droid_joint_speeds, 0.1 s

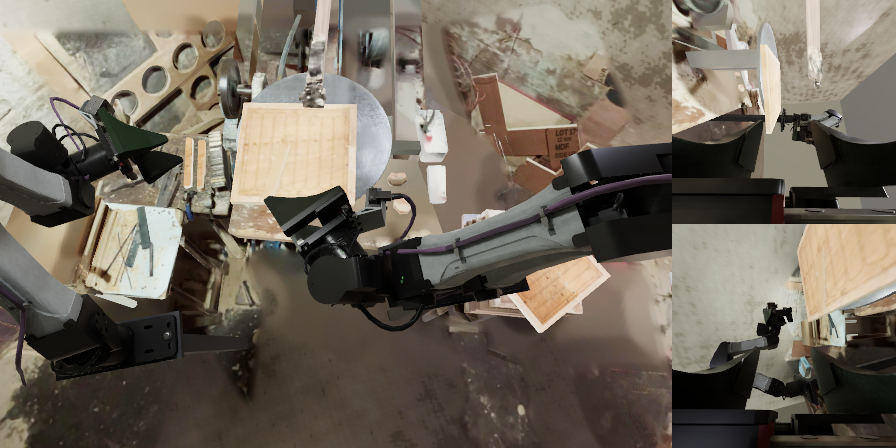R joints 89 74 19 24 61 114, 140 -12 126, 88 39 -25, -20 -18 -96, 82. L joints 9 124 36 70 78 -70, 329 187 65, 35 -94 -6, -2 -7 100, 75. Camera -64 -56 702, 29 -6 -96, -18 -98 0

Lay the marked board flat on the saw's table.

done
